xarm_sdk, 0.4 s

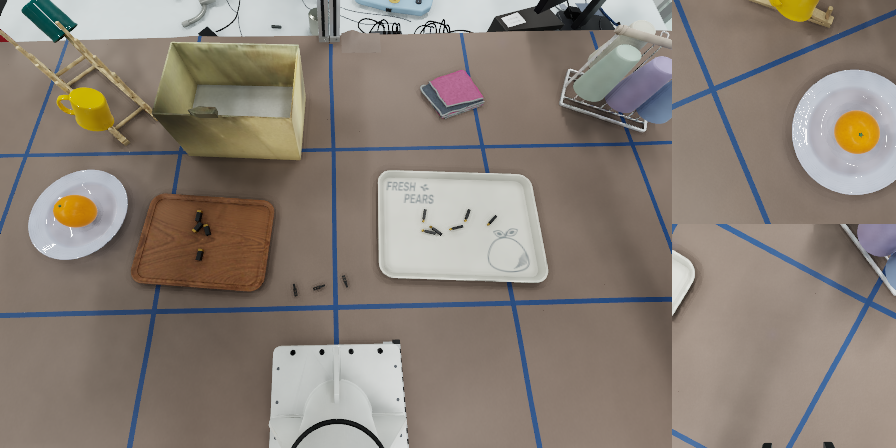R 390 -742 276, 0 0 -100, 46 -89 0, 37. L 424 712 284, 0 0 -100, -42 -91 0, 42. Camera 189 -7 648, 30 -1 -95, -3 -100 0
right.set_servo_cartesian([390.1, -741.5, 276.2, 179.8, -0.1, 27.7])
right.set_gripper_position(363)
left.set_servo_cartesian([424.5, 712.3, 283.9, 179.9, -0.2, -24.8])
left.set_gripper_position(407)

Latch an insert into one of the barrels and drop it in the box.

right.set_servo_cartesian([378.7, -696.6, 303.6, 179.8, -0.1, 36.9])
right.set_gripper_position(166)
left.set_servo_cartesian([407.8, 669.9, 311.9, 179.9, -0.1, -34.0])
left.set_gripper_position(197)
